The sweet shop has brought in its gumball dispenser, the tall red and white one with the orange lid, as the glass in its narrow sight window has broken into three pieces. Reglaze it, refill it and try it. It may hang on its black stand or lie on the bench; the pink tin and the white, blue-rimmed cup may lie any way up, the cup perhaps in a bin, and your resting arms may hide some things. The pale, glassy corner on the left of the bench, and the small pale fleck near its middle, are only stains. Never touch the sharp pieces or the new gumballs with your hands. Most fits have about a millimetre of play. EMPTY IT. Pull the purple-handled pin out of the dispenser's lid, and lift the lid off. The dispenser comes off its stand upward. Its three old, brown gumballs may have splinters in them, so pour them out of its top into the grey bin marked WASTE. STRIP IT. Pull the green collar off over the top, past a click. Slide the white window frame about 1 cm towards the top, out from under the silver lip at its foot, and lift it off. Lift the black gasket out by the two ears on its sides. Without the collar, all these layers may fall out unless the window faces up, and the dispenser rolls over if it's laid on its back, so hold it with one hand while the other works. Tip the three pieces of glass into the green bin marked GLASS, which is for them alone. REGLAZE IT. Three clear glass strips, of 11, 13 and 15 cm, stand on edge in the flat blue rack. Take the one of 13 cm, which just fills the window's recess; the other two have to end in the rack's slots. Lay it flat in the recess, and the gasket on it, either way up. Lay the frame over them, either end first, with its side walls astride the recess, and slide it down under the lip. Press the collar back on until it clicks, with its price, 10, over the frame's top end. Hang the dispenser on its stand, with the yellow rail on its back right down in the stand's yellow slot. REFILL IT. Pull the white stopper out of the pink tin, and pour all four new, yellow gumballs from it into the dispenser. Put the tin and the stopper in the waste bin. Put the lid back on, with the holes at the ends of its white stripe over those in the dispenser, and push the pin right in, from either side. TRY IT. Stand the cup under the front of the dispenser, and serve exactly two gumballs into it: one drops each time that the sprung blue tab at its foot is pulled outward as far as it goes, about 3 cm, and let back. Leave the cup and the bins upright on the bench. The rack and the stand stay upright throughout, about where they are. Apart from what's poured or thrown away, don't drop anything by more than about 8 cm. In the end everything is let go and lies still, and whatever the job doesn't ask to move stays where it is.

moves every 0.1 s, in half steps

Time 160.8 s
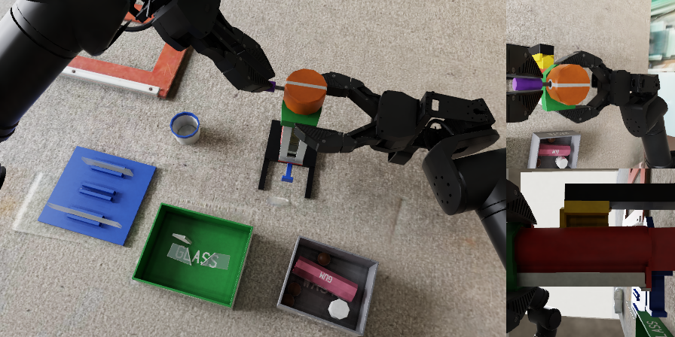C566 R512634338402500520480503402076e588624243 L502624342566573484481496402016e407606298

L516498497
L516498497
L516498497
L514498497
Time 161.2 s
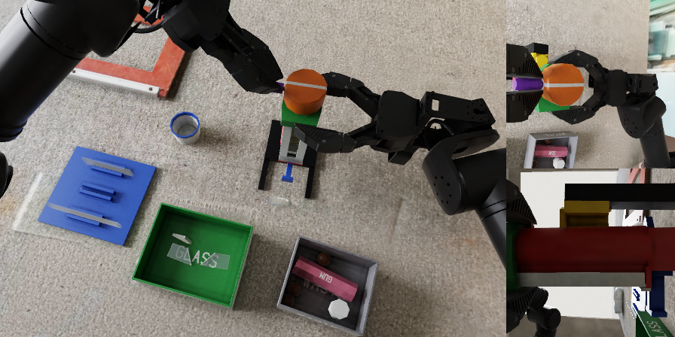C566 R512634338402500520480503402076e588624243 L505624341566573484481496402016e408606298

L508498498
L504498499
hold
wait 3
R498500500500500500520 L502500500500500500518
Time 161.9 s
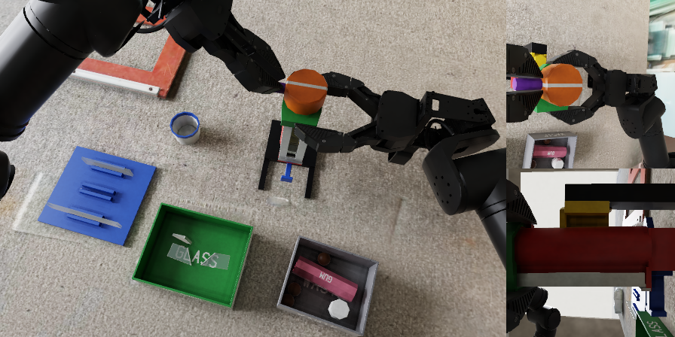C566 R512634338402500520480503402077e588624243 L506624341566573484481496402016e409606299

R498500500500500500520 L502500500500500500518
R500496502500500502517 L498500500500500500515
R500494502500500502507 L496502501500500500506
R520492498 L480484504
